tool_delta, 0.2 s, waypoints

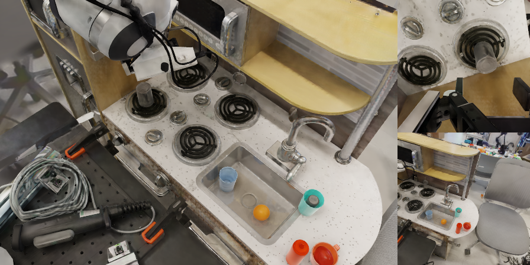R -124 677 670, -11 96 25, -92 0 -39, 64. Camera 856, 0 82 58, 100 0 0

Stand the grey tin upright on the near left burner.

R501501497500500500499
